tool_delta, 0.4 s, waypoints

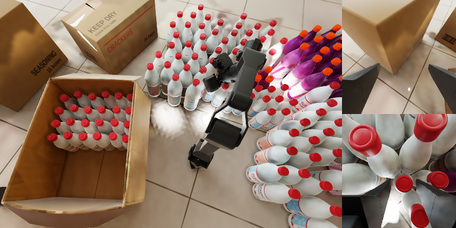R 204 591 422, -27 88 39, 85 3 52, 43. L -723 470 293, -14 65 75, 98 1 18, 86. Camera 757, 1 92 40, 100 -1 0

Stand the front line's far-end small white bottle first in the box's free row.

R500500502500500500468 L500500500500500500501
